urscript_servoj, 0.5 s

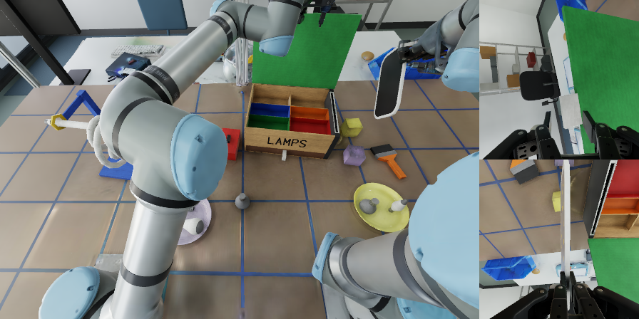R joints 60 -97 107 -136 -77 -197, 591 -474 388, 61 -8 -79, 14 99 0, 7. L joints -120 -135 -42 -31 96 87, 800 -202 461, 81 -35 -48, -44 19 -88, 46. Camera 1 -5 750, 55 3 -83, 1 -100 -2
servoj([1.0500, -1.7017, 1.8616, -2.3665, -1.3426, -3.4300]) # right
rq_move(234) # right
servoj([-2.0934, -2.3615, -0.7331, -0.5460, 1.6709, 1.5101]) # left
rq_move(122) # left

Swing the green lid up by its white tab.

rq_move(255) # right
servoj([-2.0963, -2.3142, -0.7964, -0.5207, 1.6719, 1.5066]) # left
rq_move(138) # left
